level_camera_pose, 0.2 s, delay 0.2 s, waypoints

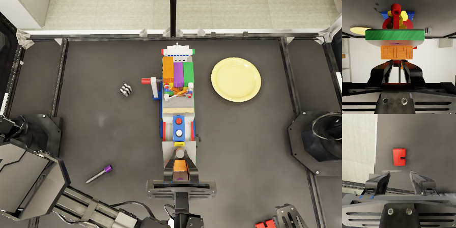R 291 621 -119, 7 100 4, -27 -2 96, 52. L 19 519 65, 0 43 90, -100 0 0, 22. Camera 684, -1 95 32, 100 1 0
R573655220507600504473498596052 L505630266500543590400500500022

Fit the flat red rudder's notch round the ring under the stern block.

R573665220508600504473498596052 L505628263500543590400500500040
